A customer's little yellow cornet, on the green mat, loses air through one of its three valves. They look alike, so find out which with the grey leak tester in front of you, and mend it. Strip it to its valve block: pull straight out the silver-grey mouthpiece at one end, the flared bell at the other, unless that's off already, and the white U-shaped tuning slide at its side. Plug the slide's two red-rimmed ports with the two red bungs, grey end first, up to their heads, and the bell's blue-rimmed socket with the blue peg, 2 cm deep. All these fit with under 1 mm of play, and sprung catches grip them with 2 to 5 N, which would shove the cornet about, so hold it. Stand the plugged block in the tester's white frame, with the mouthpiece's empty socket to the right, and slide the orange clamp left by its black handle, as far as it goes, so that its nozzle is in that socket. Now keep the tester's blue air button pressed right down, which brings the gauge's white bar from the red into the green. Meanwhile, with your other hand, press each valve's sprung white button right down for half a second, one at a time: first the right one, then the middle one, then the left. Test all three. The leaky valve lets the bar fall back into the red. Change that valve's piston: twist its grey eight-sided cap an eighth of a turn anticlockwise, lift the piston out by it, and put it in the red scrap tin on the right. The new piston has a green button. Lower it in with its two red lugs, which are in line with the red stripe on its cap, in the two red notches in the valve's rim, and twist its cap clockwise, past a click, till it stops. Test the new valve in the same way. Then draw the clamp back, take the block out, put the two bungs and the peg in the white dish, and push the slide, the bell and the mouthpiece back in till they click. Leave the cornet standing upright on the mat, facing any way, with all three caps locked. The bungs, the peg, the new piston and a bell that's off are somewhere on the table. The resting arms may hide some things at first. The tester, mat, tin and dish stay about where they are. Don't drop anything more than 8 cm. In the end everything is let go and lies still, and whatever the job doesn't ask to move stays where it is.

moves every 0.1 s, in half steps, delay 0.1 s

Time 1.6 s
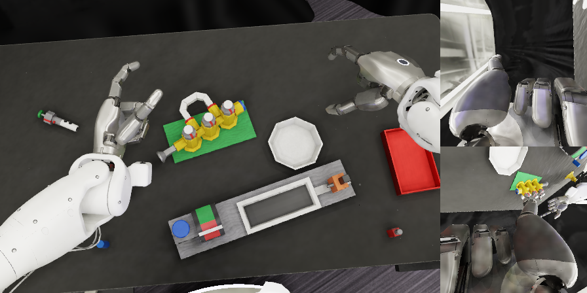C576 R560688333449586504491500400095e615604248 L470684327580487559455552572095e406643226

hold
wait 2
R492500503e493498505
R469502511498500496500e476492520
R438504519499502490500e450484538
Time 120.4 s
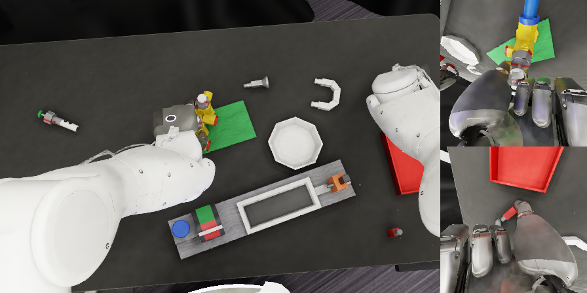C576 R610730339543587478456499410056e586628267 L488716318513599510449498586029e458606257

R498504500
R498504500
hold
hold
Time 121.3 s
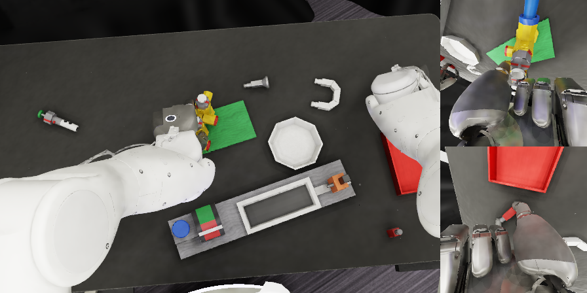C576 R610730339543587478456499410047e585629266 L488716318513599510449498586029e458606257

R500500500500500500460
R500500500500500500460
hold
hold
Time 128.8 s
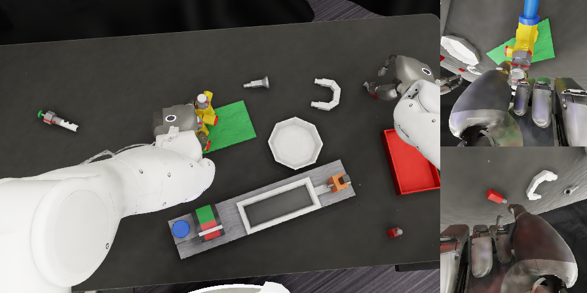C576 R595723351473594523436500423024e609634254 L488716318513599510449498586029e458606257

R514568477e486542499
R505534486e494520499
R500506500
hold
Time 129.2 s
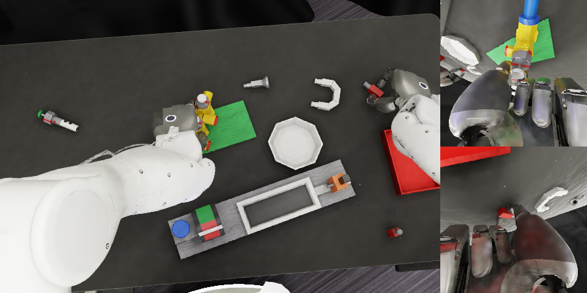C576 R597732348473594523436500423024e608638253 L488716318513599510449498586029e458606257

hold
hold
R498500498498502500475
R498500498498502500475
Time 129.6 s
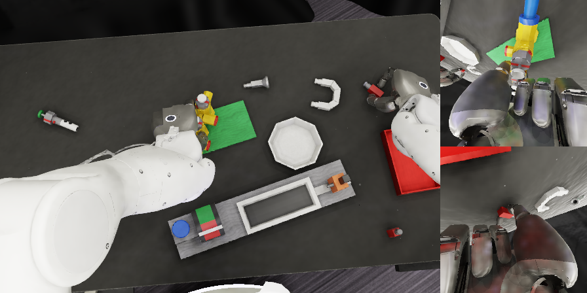C576 R596732348474594522435500424012e607639254 L488716318513599510449498586029e458606257

R498500500500500502491
R500500500500500502491
R500500500500500500491
hold
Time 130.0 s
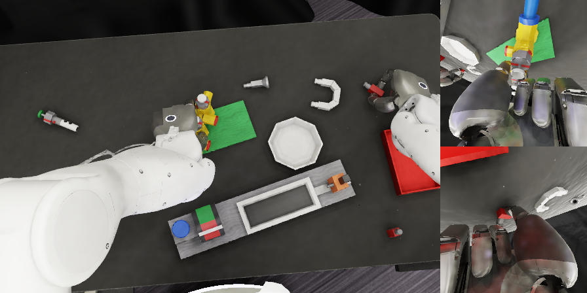C576 R596732348473594522436500424012e608637253 L488716318513599510449498586029e458606257

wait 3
R500470500
R500440500
R504460502
R504492500
hold
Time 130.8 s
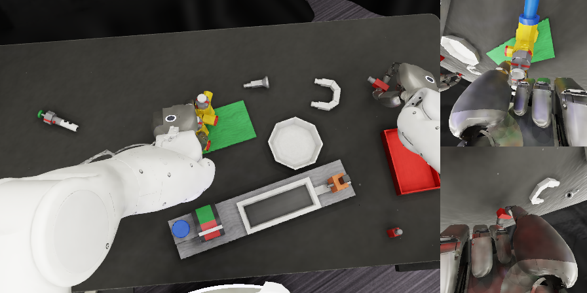C576 R596724348473594523435500424012e610633253 L488716318513599510449498586029e458606257

hold
R470500501500496502491e491498507
R393500505502488504491e470494525
R307496501503476508491e440486545
R255492478503468510491e417474557
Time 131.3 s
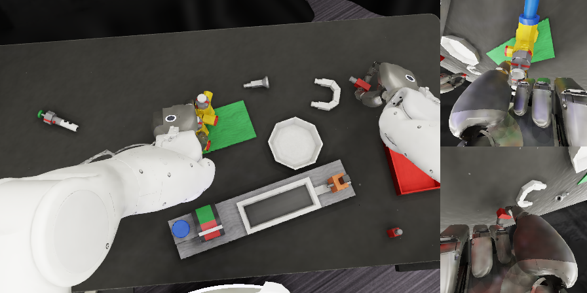C576 R573724348467592521443498418012e603631258 L488716318513599510449498586029e458606257

R241488449503466508491e399464557
R264490423502466504491e389456548
R309494407500470498491e388454536
R366498408501478492491e400456523
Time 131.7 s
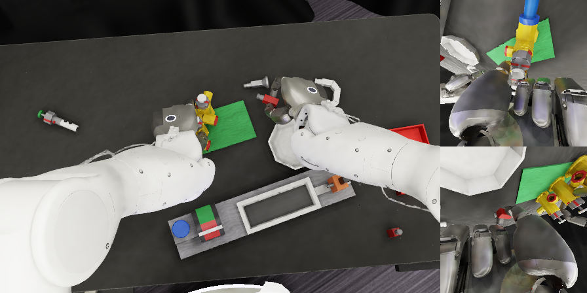C576 R523722332460591512465498406012e583623267 L488716318513599510449498586029e458606257

R416500426501484490491e421464511
R458502456501490494491e451478504
R487500487e484492501
hold
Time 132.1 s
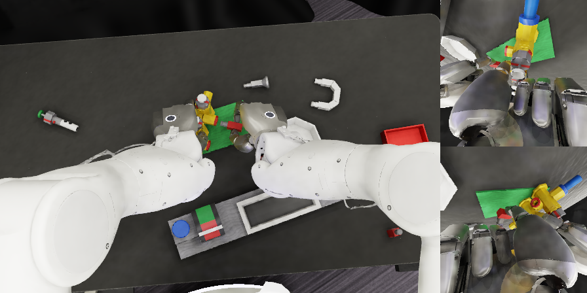C576 R511723322464593510472499404012e570617270 L488716318513599510449498586029e458606257

hold
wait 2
R498498502500500498491
R496496504500502496491
R494496503
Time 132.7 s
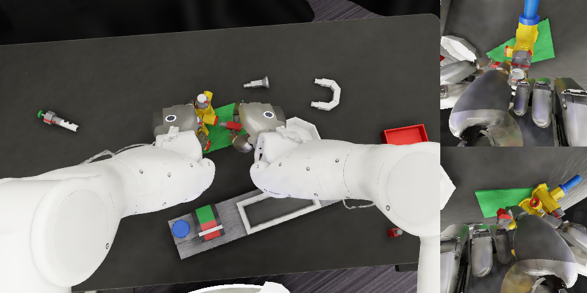C576 R511722322465593510472500404012e569617270 L488716318513599510449498586029e458606257

R494498501
R494500501
R494500501e482494500
R492500501e480494500
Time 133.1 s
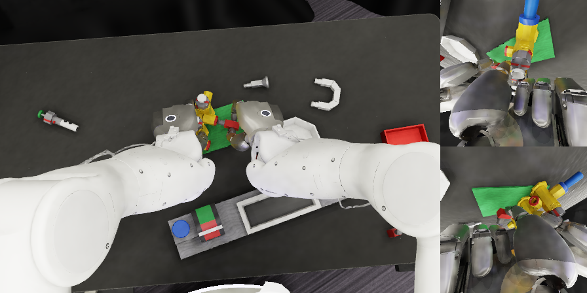C576 R510722322465593510471500404012e568617270 L488716318513599510449498586029e458606257

R492498503
R494500501
R492500501
R490500501
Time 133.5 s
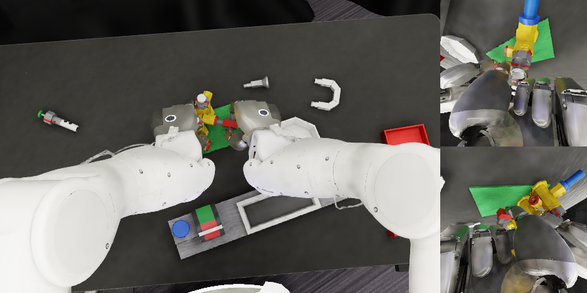C576 R509722323466593511471500404012e565616270 L488716318513599510448498586029e458606257

R490500501
R490500501
R490500501
R490500501
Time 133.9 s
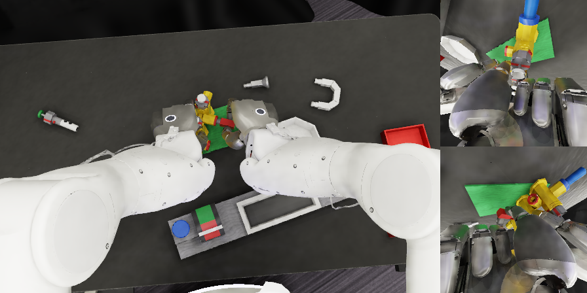C576 R507722324465593511471500404012e564617270 L488716318513599510448498586029e458606257

R490500501
R490500501
R492500501
R492500501
